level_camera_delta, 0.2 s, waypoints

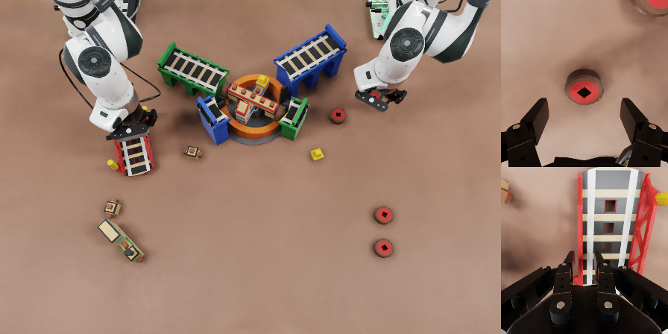R -344 1002 466, -2 100 0, -96 -2 -28, 30. L 374 999 585, 13 97 22, -84 -1 55, 76. Camera 1059, -1 94 33, 100 1 0

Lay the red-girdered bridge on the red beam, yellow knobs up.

R507509495500500499501 L500500500500500500499
